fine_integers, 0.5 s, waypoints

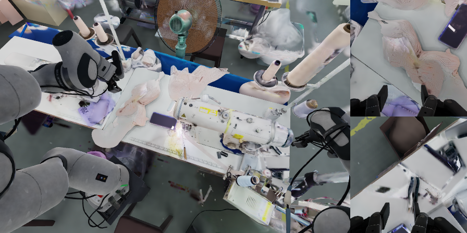R 688 -314 123, -6 12 -99, -96 28 9, 43. L 352 557 233, 26 0 -97, -59 -79 -16, 58. Camera 134 23 920, 34 26 -91, 61 -79 0
68831,-31367,12272,-18564,24912,2043,4335,35215,55685,23302,-28701,9857,-3718,5797

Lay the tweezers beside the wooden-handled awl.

68074,-30566,9139,-18013,25039,2007,4310,30059,61599,20908,-29812,7381,-6310,5821
